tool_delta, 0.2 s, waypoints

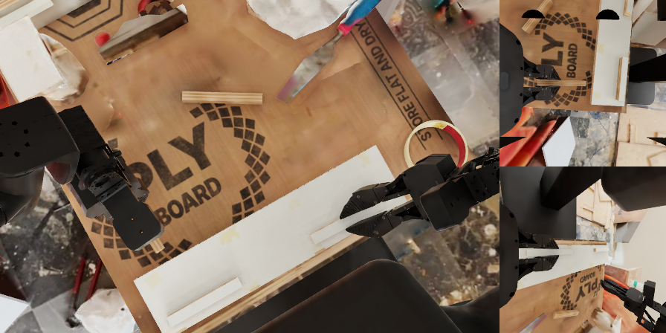R 159 952 85, -67 70 -24, -46 -13 88, 16. L -187 960 110, 5 100 -7, -83 0 -56, 15. Camera 1006, 0 99 17, 100 0 0

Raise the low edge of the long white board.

R499499499500500500484 L499500510499500511485
